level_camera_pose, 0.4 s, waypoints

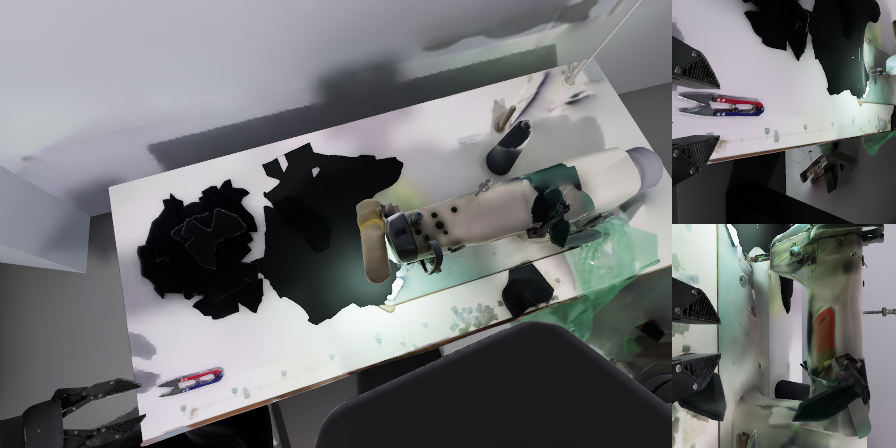R 351 737 47, -28 28 92, 96 0 29, 28. L -343 738 -73, 74 64 22, 29 0 -96, 45. Camera 823, 0 95 32, 100 0 0
R588684262472528592596500529028 L414684232574564522529500404045

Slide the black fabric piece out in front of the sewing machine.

done
